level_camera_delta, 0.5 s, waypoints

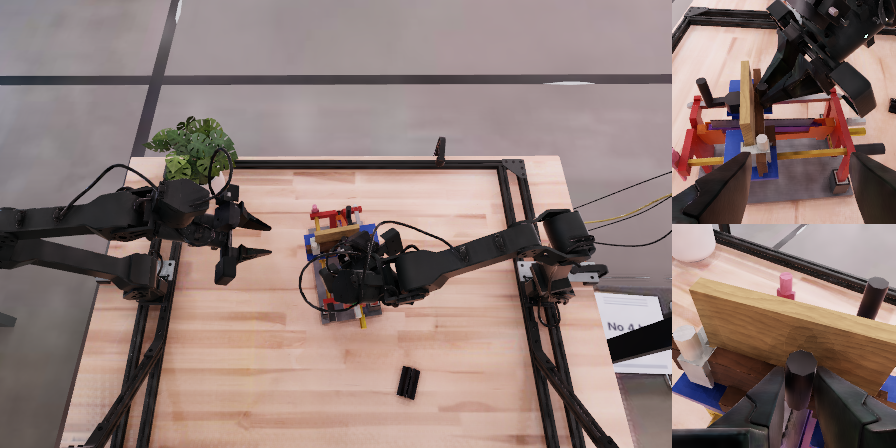R 10 857 365, -46 50 73, 85 0 53, 13. L -142 748 326, 85 53 5, 7 -1 -100, 45. Camera 1029, -1 90 43, 100 1 0

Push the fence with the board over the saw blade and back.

R497500515500500500487 L500500500500500500501
